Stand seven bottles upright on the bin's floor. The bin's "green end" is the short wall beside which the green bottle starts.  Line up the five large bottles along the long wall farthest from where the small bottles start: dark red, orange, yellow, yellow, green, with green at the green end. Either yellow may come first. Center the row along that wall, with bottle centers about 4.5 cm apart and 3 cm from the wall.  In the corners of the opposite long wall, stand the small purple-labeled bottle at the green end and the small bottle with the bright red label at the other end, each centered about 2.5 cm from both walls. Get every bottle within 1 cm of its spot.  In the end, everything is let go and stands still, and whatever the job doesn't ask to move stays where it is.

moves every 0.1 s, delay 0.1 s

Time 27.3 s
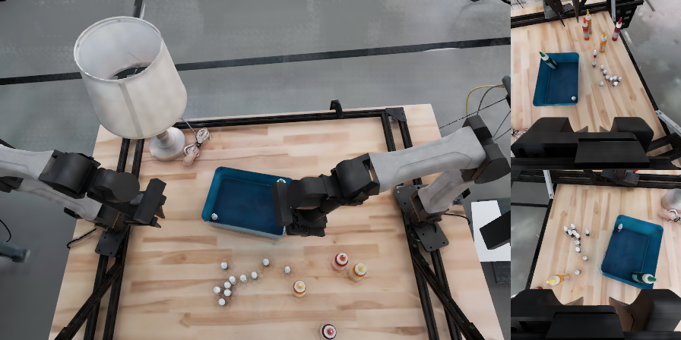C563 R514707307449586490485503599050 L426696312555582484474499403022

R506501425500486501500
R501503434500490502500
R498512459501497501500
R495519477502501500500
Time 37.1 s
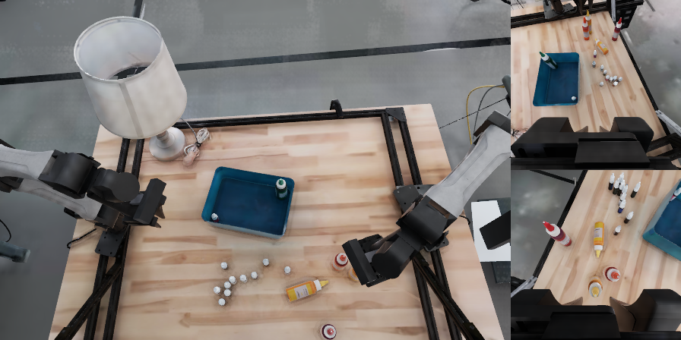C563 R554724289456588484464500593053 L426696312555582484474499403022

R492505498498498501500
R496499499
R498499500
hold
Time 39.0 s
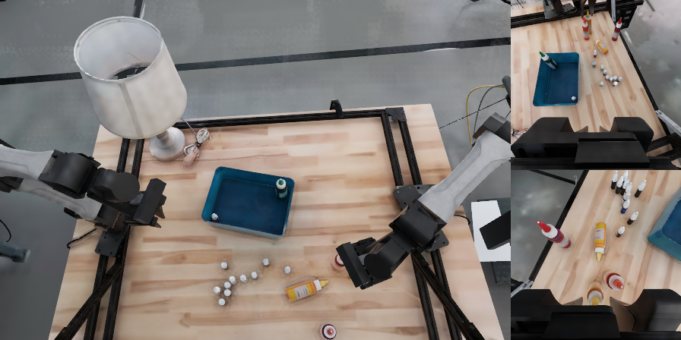C563 R551728288456588481463501593053 L426696312555582484474499403022

R500499500500500501460
R500500500500500500460
R500501500501500500481
R500501500501500500482
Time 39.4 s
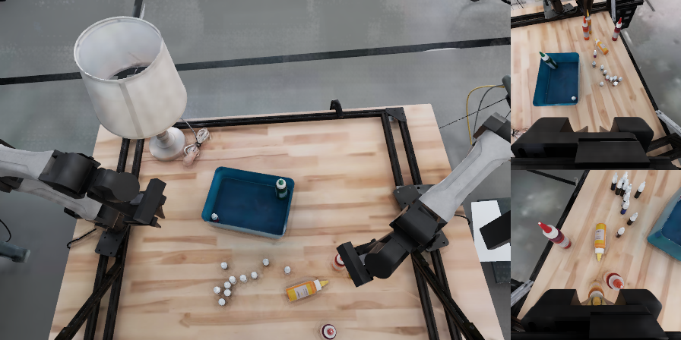C563 R551727288455587481463501593018 L426696312555582484474499403022

R500501500501500500482
R500501500501500500482
R490471491495501506490
R480442483490501512490
R482424485491501511490
R487417490493501509490
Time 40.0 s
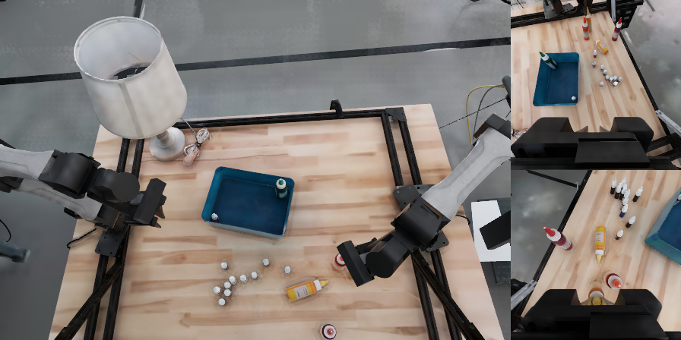C563 R550721287453586479463502593018 L426696312555582484474499403022

R493422496497502504490
R492426497499502502490
R484419498498505503490
R479416502498508503490
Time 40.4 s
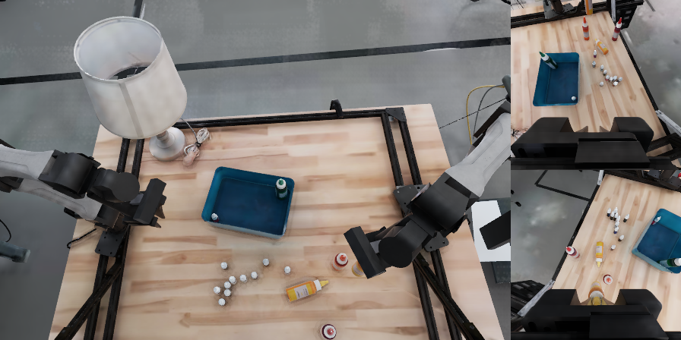C563 R549696287452585479463502593018 L426696312555582484474499403022

R470425516498512503490
R464436526498514503490
R458463539501514500490
R454484545502511498490
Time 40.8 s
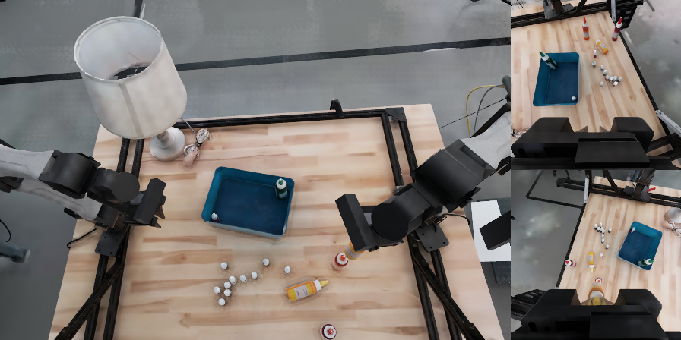C563 R540673294448584486477502597018 L426696312555582484474499403022

R451506550502509496490
R451519552502507495490
R450529550500505496490
R451537549500504495490
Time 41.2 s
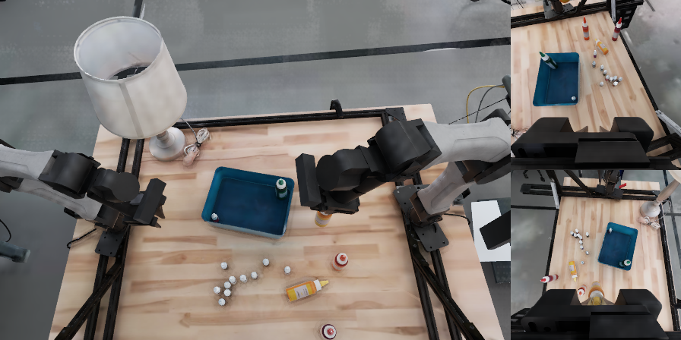C563 R523675313449586498495499600018 L426696312555582484474499403022

R454545548500504494490
R455548548499505494490
R451543548499505498490
R448536550499505501490
